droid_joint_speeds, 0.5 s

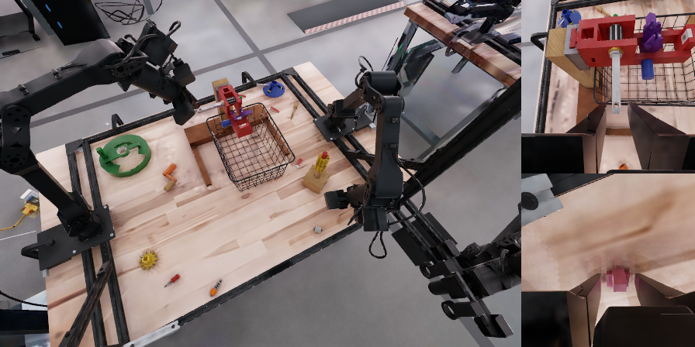R joints 63 122 83 -67 5 -9, -280 -301 23, 27 -6 -96, 29 96 3, 30. L joints 16 99 100 -56 5 19, 107 29 262, 9 -57 -82, -99 4 -13, 19. Camera -445 102 774, 44 -23 -87, -46 -89 1

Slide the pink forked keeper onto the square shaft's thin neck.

[0.00, -0.01, 0.00, 0.01, 0.01, 0.00, 0.67, 0.00, 0.00, 0.00, 0.00, 0.00, 0.00, 0.76]
